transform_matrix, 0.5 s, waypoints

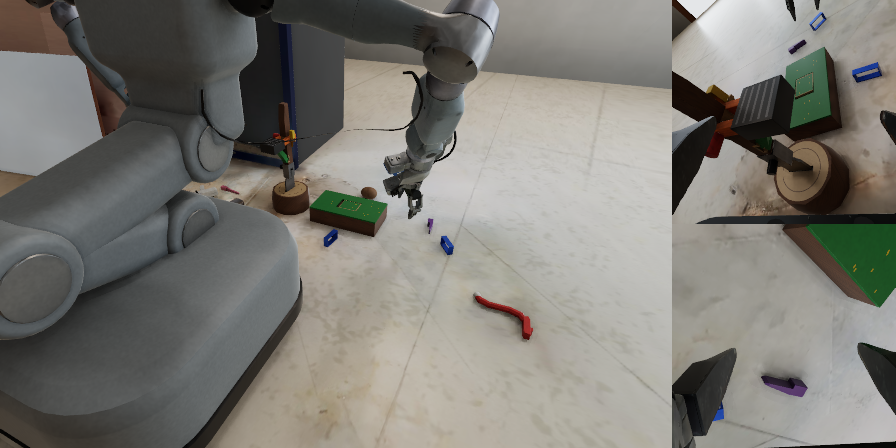R 358 -420 128, 36 18 -92, 68 62 39, 81. L 270 84 297, 33 -87 -36, -82 -7 -56, 101. Camera -670 -640 755, 76 33 -56, 40 -92 0
right matrix: -0.634 0.685 0.360 0.358 0.767 0.615 0.180 -0.420 -0.098 0.390 -0.915 0.128; gripper: 0.081
left matrix: -0.464 -0.824 0.326 0.270 -0.481 -0.074 -0.873 0.084 0.744 -0.562 -0.362 0.297; gripper: 0.101

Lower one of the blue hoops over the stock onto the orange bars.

right matrix: -0.529 0.835 0.150 0.372 0.805 0.550 -0.224 -0.558 -0.270 0.002 -0.963 0.067
left matrix: -0.463 -0.824 0.325 0.270 -0.481 -0.074 -0.873 0.084 0.744 -0.561 -0.362 0.297
